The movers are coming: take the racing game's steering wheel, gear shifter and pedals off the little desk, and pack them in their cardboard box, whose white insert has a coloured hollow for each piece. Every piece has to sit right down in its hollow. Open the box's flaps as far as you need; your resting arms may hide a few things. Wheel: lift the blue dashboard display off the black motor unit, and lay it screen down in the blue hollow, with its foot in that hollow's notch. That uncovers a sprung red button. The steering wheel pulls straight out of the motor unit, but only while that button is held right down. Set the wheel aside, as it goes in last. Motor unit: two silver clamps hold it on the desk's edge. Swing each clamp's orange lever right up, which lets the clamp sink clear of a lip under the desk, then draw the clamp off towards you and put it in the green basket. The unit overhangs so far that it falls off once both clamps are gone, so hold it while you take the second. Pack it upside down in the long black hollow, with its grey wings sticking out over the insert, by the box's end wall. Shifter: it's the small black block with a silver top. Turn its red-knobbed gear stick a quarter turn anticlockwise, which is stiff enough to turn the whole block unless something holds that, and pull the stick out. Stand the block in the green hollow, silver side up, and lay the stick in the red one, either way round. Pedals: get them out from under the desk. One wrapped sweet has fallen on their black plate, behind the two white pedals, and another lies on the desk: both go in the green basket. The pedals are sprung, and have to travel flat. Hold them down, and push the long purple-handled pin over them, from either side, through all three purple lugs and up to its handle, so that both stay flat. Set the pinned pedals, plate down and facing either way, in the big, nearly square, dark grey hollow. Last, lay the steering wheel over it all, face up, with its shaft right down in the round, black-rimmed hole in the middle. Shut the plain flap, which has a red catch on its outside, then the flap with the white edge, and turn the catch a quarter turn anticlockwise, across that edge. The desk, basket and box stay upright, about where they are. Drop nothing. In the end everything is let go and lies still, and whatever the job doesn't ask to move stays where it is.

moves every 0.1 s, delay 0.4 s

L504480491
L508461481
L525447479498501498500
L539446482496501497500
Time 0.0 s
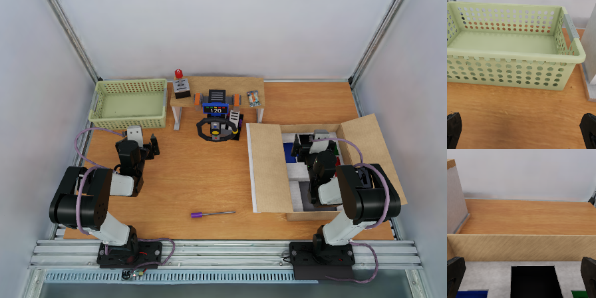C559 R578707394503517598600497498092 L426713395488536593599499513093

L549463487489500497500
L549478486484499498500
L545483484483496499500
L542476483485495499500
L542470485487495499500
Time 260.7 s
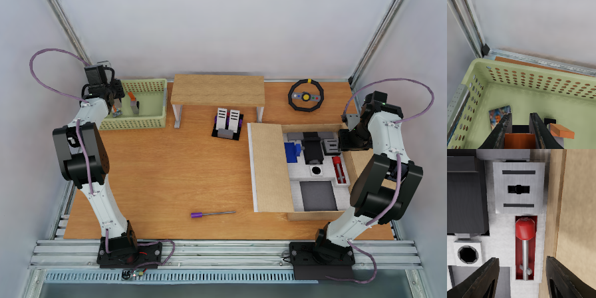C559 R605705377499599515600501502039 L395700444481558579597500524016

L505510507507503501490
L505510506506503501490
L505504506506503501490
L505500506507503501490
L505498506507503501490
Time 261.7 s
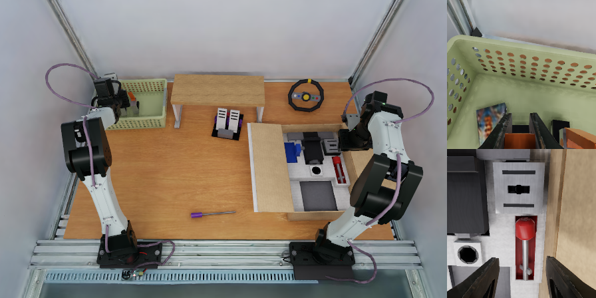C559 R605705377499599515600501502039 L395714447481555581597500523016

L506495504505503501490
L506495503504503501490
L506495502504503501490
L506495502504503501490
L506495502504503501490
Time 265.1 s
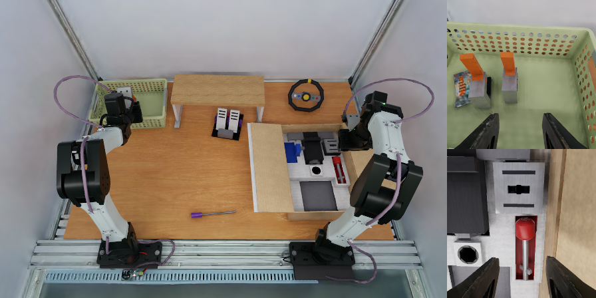C559 R605705377499599515600501502039 L417705425492552585600499510035

L525500483500498499500
L530503478500499499500
L524501483
L525500484500499499500
L525500485500498499500
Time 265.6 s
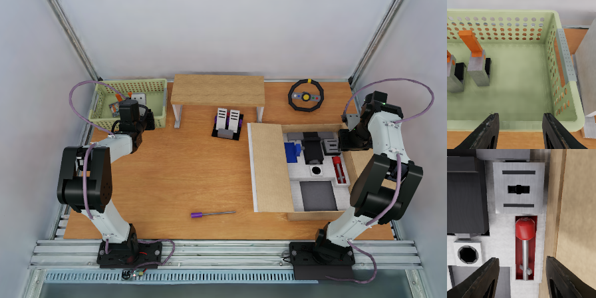C559 R605705377499599515600501502039 L429708418496554584600500506035

L532503482500498499500
L525502485
L525502486500498499540
L524502487500497499540
L530504485500498500535
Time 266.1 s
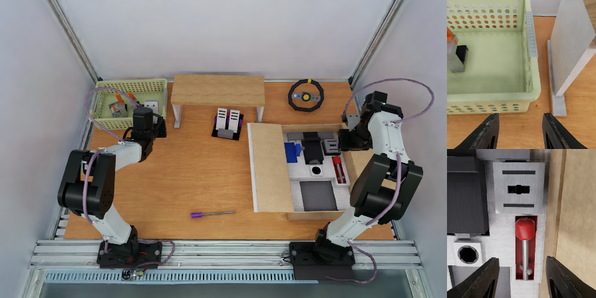C559 R605705377499599515600501502039 L443710412501555584600499500035

L525503487500498500510
L524505488500498500506
L523508489499497500500
L530512488499498501500
L524514489498498501500
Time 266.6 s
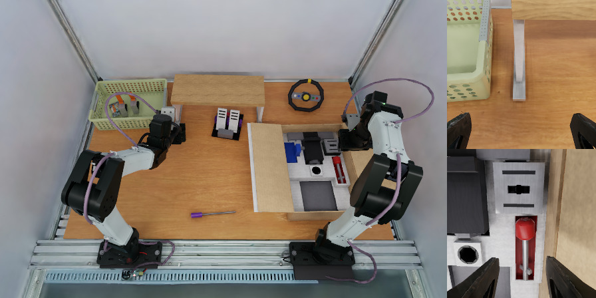C559 R605705377499599515600501502039 L458712407507555584600499493083

L525515491498498501500
L524512494498497501500
L532511494499498501500
L527507497
L528505499500498500500
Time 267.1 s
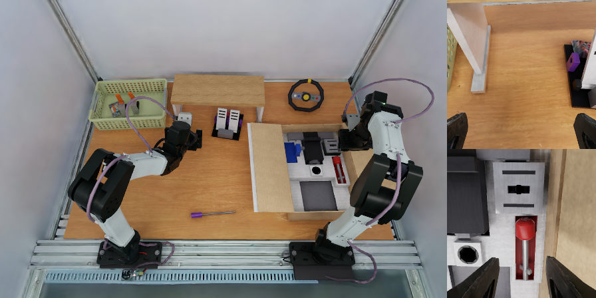C559 R605705377499599515600501502039 L471714402511554583599499488083

L528504500501497500500
L533506500501498500500
L529506499
L523505499501497501500
L517502502501496501500
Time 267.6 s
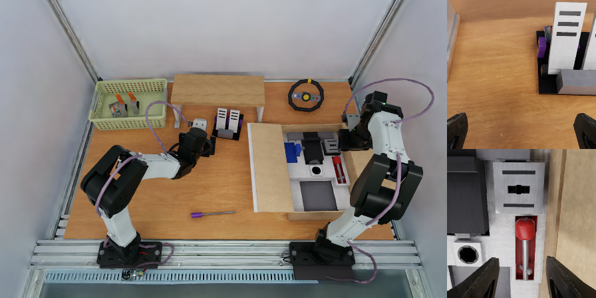C559 R605705377499599515600501502039 L483718400514555582599499484083

L516502503501496501500
L515503502501497501500
L512503501500497501500
L508503501500496501500
L507502502500496501500
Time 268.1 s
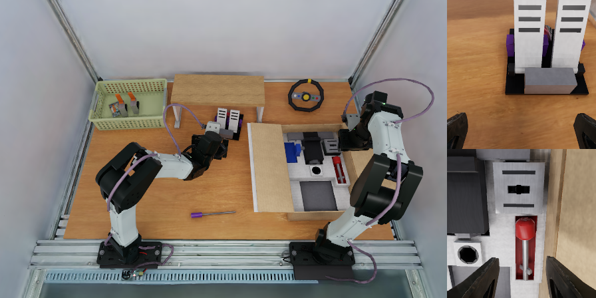C559 R605705377499599515600501502039 L494720399517554582598499480083

L506502501500496501500
L506503501500496501500
L506504501500496501500
L504503502500496501500
L501502502500496501500
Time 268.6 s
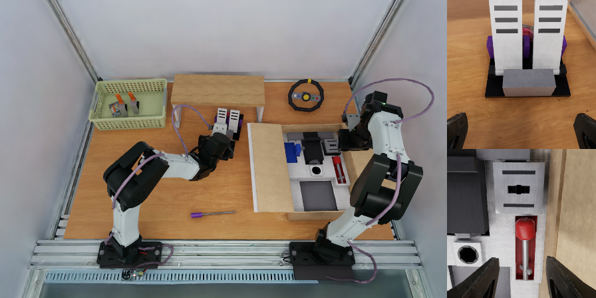C559 R605705377499599515600501502039 L500721398519554582598499478083

L498500503500496501500
L498499503500496501500
L498499503500495501500
L498499503500495501500
L498499503500496501500
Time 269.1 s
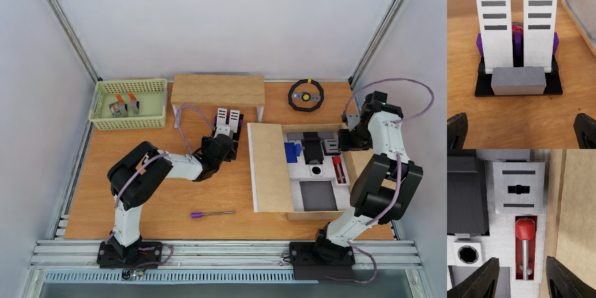C559 R605705377499599515600501502039 L502722398519554582597499478083

L497501502500496502500
L497501502500496502500
L497501502500496502500
L497501502500496502500
L497501502500496502500
L497501502500496502500
L497502501499496502500
L497503500499497501500
L497504498
L497505498
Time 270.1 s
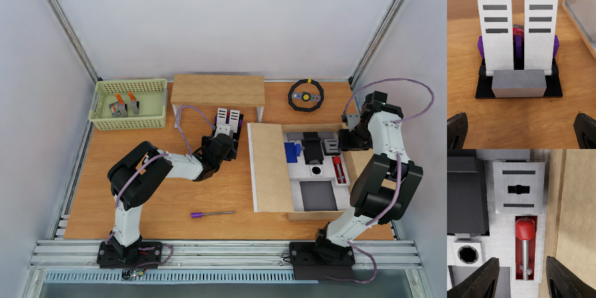C559 R605705377499599515600501502039 L502721398518553583598499479083

L498505498
L498505498
L500513509
L503518518
L503518519
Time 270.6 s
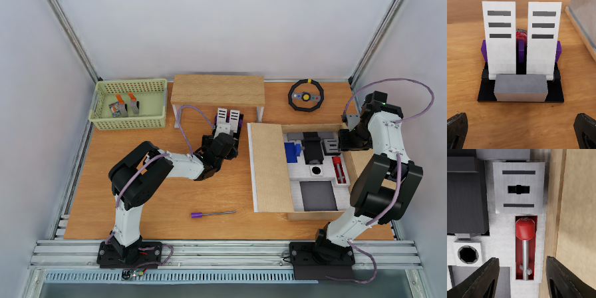C559 R605705377499599515600501502039 L502721399516552584598499481083

L502516520
L501509520
L504506521
L504504516
L503505512
L503504510
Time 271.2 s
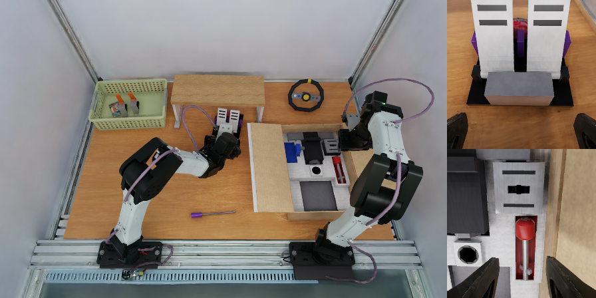C559 R605705377499599515600501502039 L503727404514554583599501483083

L503504511
L502505512
L501505511
L501505511
L501503509
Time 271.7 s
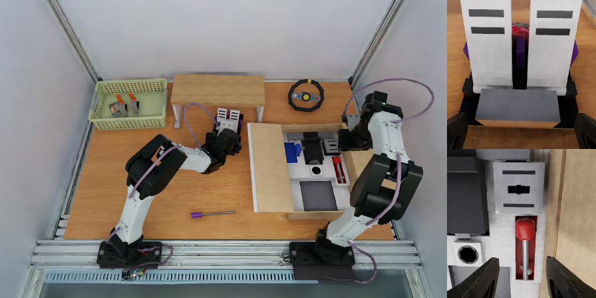C559 R605705377499599515600501502039 L504729409514554583599500483083

L502501507
L501500505
L501499504
L500500504
L500500504
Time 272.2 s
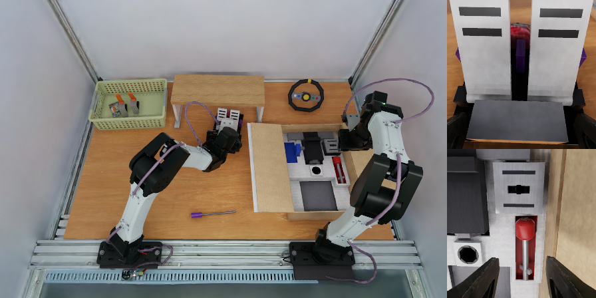C559 R605705377499599515600501502039 L504732411514554583599500483083

L500500504
L500500503
L500500503
L500500503
L500500503
L500500503
L500500503
L500500502
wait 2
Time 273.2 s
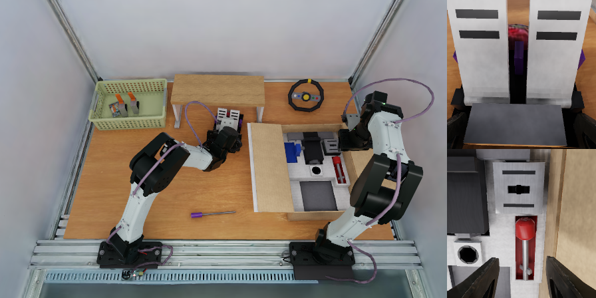C559 R605705377499599515600501502039 L505731412515554583598500482083

hold
hold
hold
L500500500500499500461
L500500500500499500461
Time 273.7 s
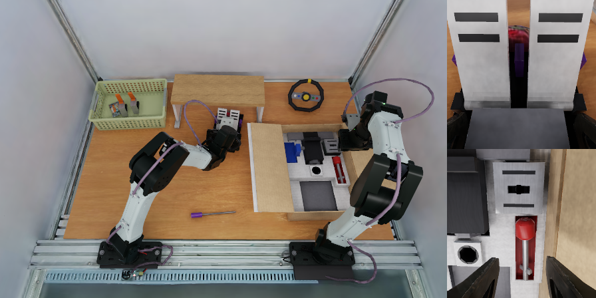C559 R605705377499599515600501502039 L505731412516554583598500481083

L500500500500499500474
L500500500500500500485
L500500500500500500485
L500501500500500500485
hold
hold
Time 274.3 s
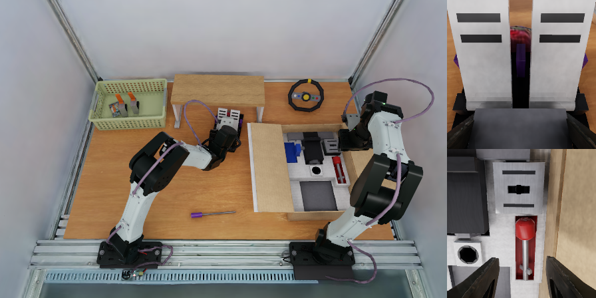C559 R605705377499599515600501502039 L505731412516554583598500481060

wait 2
L500493499
L500486498
L495485486
L490485474
L485485462
L482484456
L484484456
L484483457
L484482459503496499490
L483482460503495499490
L485482461504490498490
L486482463504485498490
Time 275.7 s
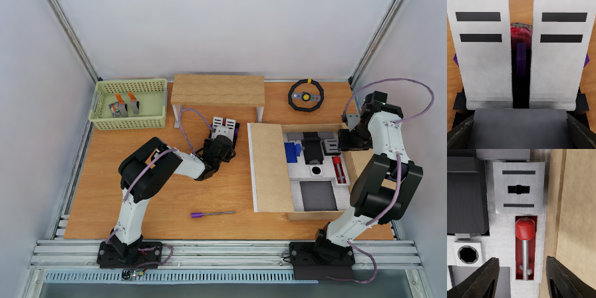C559 R605705377499599515600501502039 L499731398516557581598501480060

L487482465504478498490
L487482466505473498490
L485482467505468499490
L483482468506465499490
L481482471506465500490
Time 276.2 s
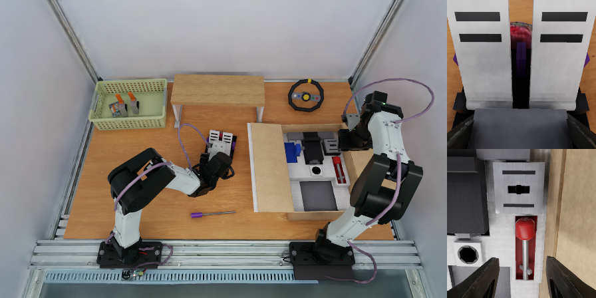C559 R605705377499599515600501502039 L497731382512558581599502484060

L476485475508466502490
L472487479508470505490
L470486486508477506490
L471489488508482507490
L473491490508486507490
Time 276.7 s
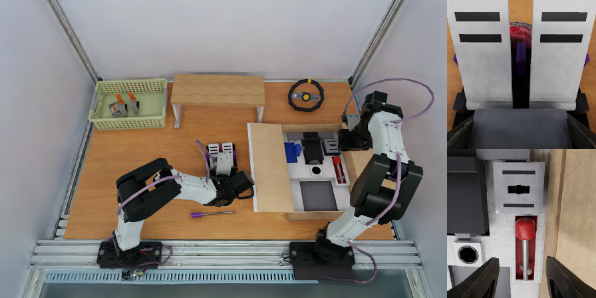C559 R605705377499599515600501502039 L501729369491561579599497513060

L478493492508488507490
L481495494507492507490
L483497495506495507490
L483499496505497507490
L483501496504497507490
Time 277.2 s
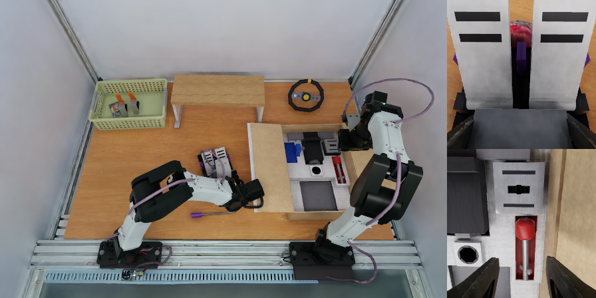C559 R605705377499599515600501502039 L498730365475559577594497533060

L484500496503498507490
L484500496503498507490
L484500496503498507490
L484500496503498507490
L484500496503498507490
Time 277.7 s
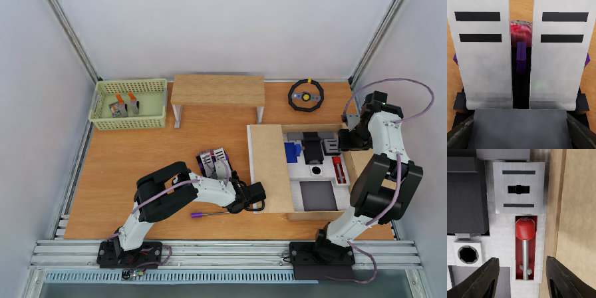C559 R605705377499599515600501502039 L498730365473557578593495536060

L484500496503498507490
L484500496503498507490
L484500497502498507490
L485501497501498507490
L486501497500499507490
L489501497500500506490
L490500498499500505490
L491501498499500505490
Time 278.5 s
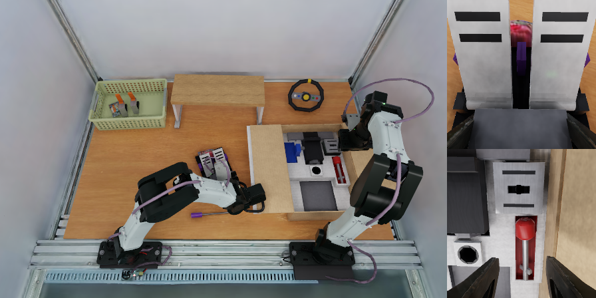C559 R605705377499599515600501502039 L497730365471555579593495537060

L490501498499500505490
L491500498499500505490
L491500498499500505490
L491500498499500505490
L491501498499500505490
L491500498499500505490
L492500498499500504490
L493500498499500504490
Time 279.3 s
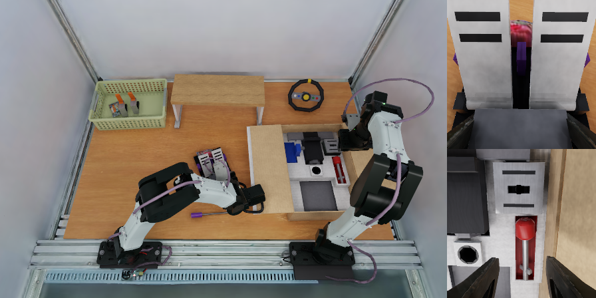C559 R605705377499599515600501502039 L496730365470554579592496538060

L494500499499501503490
L494500499499501503490
L494500499499501503490
L496500499
L497499499
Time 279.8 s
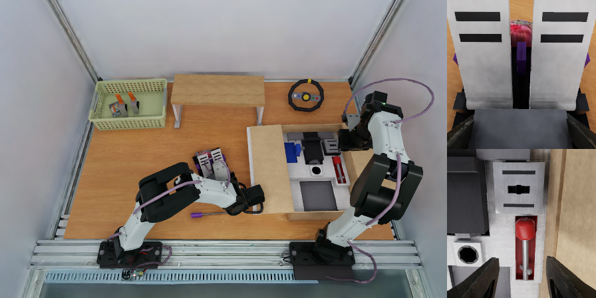C559 R605705377499599515600501502039 L495731365469554578592498538060

L497499499
L497499499
L497499499
L497499499
L496499499
L496499499
L497499499
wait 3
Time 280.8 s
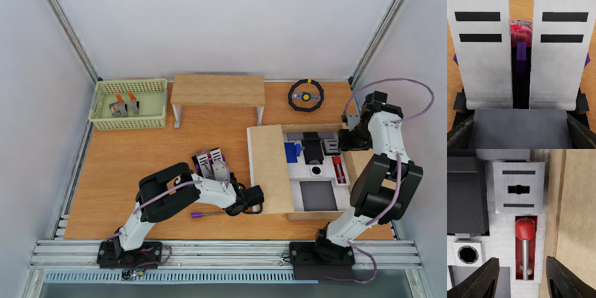C559 R605705377499599515600501502039 L494731364468553579593500538060

hold
L500499499499500500524
L500499499500500500524
L500498499500500500521
L501498500
L501498501
L502498501
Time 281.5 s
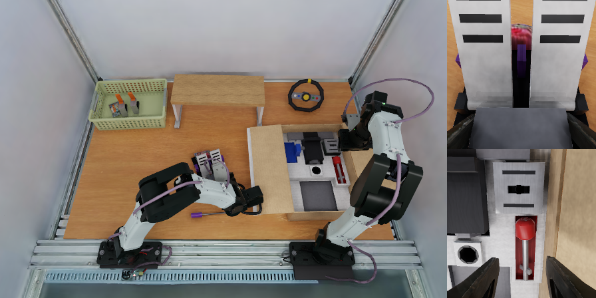C559 R605705377499599515600501502039 L493731364468553578593501537082

L505489492
L509479483
L511462480
L515446481501500497500
L512430488501499495500
L508420492500498495500
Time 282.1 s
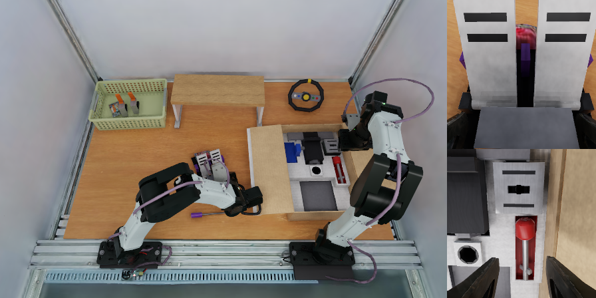C559 R605705377499599515600501502039 L492731362466553578593503538083

L502430501495498494500
L497445506489499494500
L491466514481500493500
L490479521476500492500
L493486525473502490500
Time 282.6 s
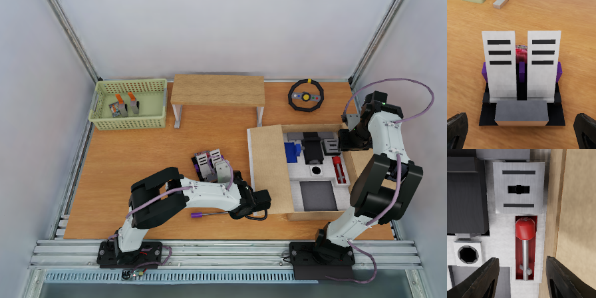C559 R605705377499599515600501502039 L497710358468553579593500537083

L498490524472504488500
L502493522472506486500
L505495522472506484500
L506497522473506483500
L506501521473506484500
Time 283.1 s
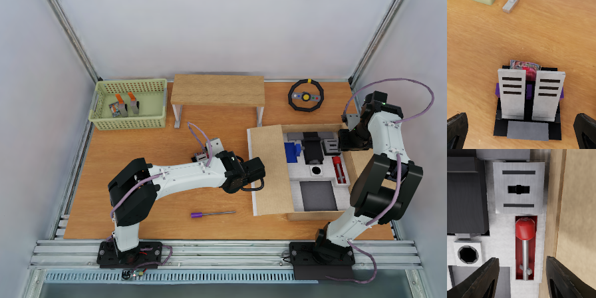C559 R605705377499599515600501502039 L490703366468571563590503543083

L506510521472507485509
L506518520471507486509
L506521519472507485506
L507517516476507485500
L509512513480507486500
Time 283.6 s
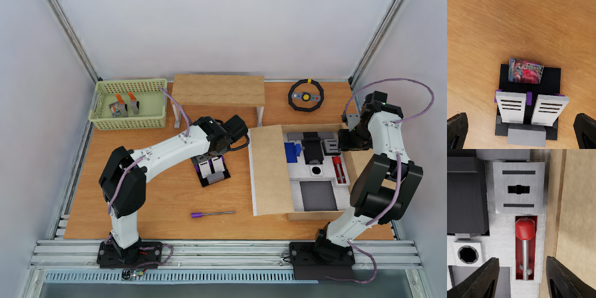C559 R605705377499599515600501502039 L486702377480590538590502543086

L511508510484507487500
L512506508487506488500
L511504507490505489500
L510503507491504490500
L510501508493503491500
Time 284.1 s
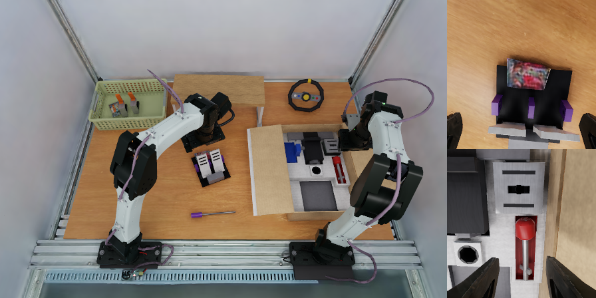C559 R605705377499599515600501502039 L483711385489599511591505542091

L510501509494503491500
L509502508494503491500
L508500507495503492500
L509498507497502492500
L510496505498502493500
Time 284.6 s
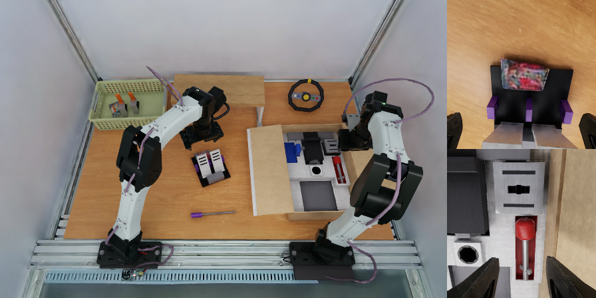C559 R605705377499599515600501502039 L482714387494600501592505540091

L511495504499502493500
L511495505500502494500
L510496505500502494500
L510496506500502494500
L510496506500502494500
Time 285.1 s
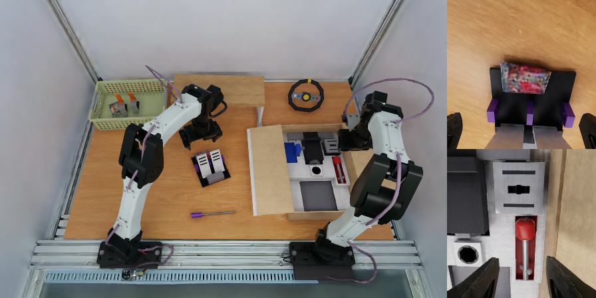C559 R605705377499599515600501502039 L482715387496600496592505539091

L510496506500502494500
L510497505500502494500
L510496505500502494500
L510497506501502494500
L510497506501502494500
L510497506501502494500
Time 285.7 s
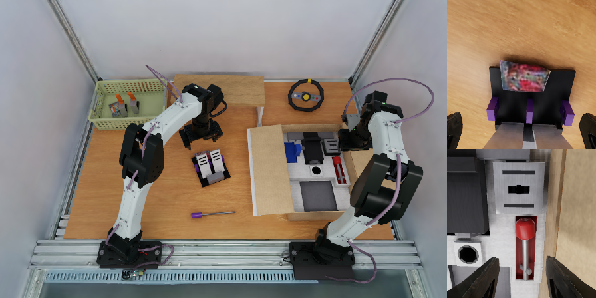C559 R605705377499599515600501502039 L482715387496600496592505539091

L510497506500502494500
L510497506500502494500
L510497506501501494500
L508497504501501495500
L507497504501501495500
L507497504501501495500
L507497504501501495500
L506497505501500496500
L506497505501500496500
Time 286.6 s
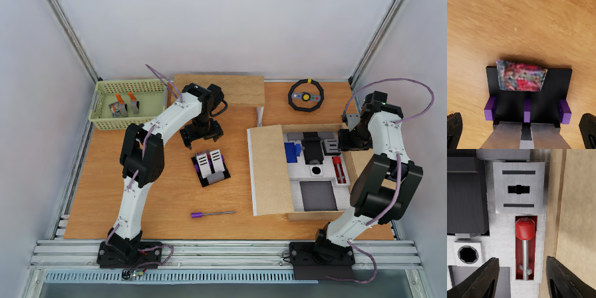C559 R605705377499599515600501502039 L483715387497600495593504538091

L506497505501500496500
L505497505501500496500
L505497505501501497500
L505497505502501497500
L505497505502501497500
L505497505502500497500
L505497505501500497500
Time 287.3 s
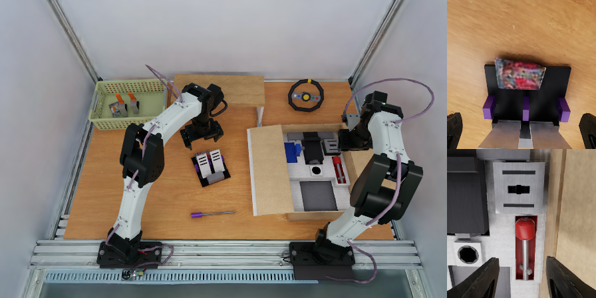C559 R605705377499599515600501502039 L483715387498600495592503538091

L505497505501500497500
L505497505502500497500
L501508503500500496500
L497519500498500495500
L493529497496500495500
L493529498496500494500
L499517502500500494500
L505514504502501494500
L508513504503501495500
L509513504503501495500
L508509504502501495500
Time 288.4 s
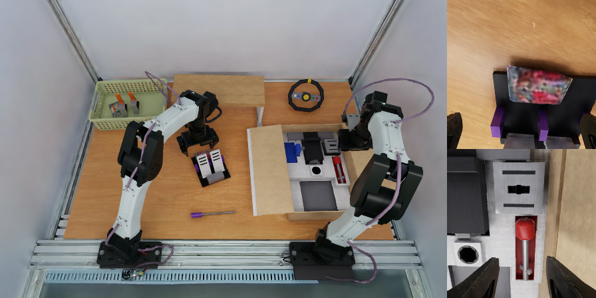C559 R605705377499599515600501502039 L478725385499599487592506539091

L508508504502501496500
L508508503502501496500
L506510501501501497500
L506511500501501497500
L507511501501501497500
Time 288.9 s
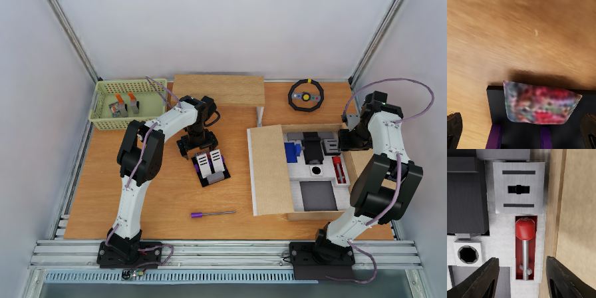C559 R605705377499599515600501502039 L479729385501599489592503539091

L507512501501501497500
L507509502501501497500
L506507502
L506505501
L506505500
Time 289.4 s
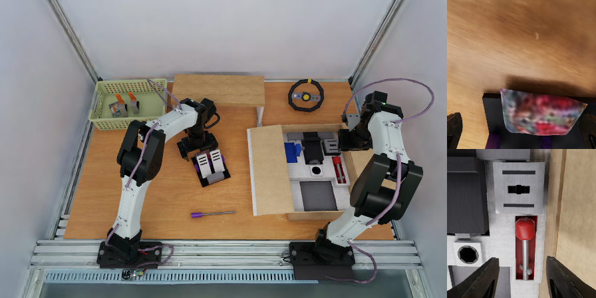C559 R605705377499599515600501502039 L479732385501599489592503539091

L506505499
L505505500
L505505500
L505504500
L505504499
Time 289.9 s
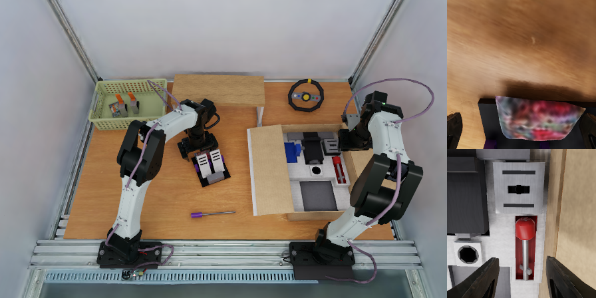C559 R605705377499599515600501502039 L479733385502599490592502539091

L505504499
L505505499
L505504499
L505505499
L505504500
L505504500
L505504500
L505504500
L506504500
L506504500
L505504500
L504503500
L504503500
L504503500
L503502500
L503502500
L503503500
L504503499
L504502500
L503502499
L503503500
L503503500
L503502499
L504502499
L504503499
L503502499
L503502500
L503502500
L503503499
L503502500
L503503500
L504502500
L504502499
L504502499
L503502500
L503502500
L503502500
L504502500
L504502500
L503502500
L503502500
L502502500
L502502500
L502502500
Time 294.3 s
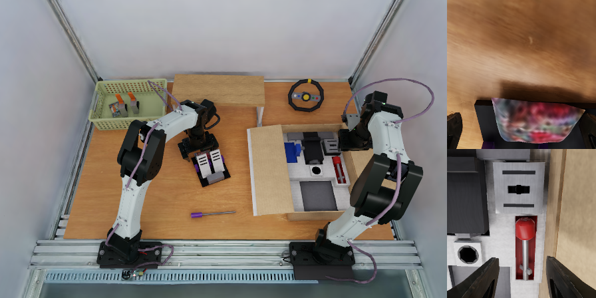C559 R605705377499599515600501502039 L480733385503599490592501539091

L502502500499500499467
L502502500499500499467
L502502500499500499478
L503502500
L503502500
L503501501
L503501501
L502501501
